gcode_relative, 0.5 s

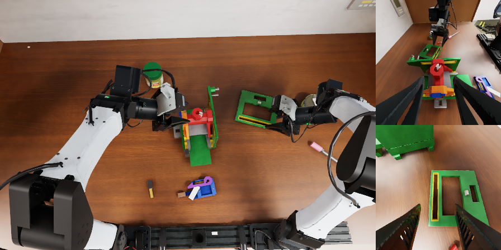R 368 -256 46, 22 67 -71, 95 -31 1, 61. L 339 37 180, 9 -87 -48, -100 -7 -5, 51. Camera 67 31 785, 36 0 -93, -2 -100 -1

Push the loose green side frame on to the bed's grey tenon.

T1 G91 G1 X4.8 Y16.9 Z-18.4 A0.6 B1.0 C0.4 S62.0
T2 G91 G1 X0.0 Y0.0 Z0.0 A0.0 B0.0 C0.0 S51.5
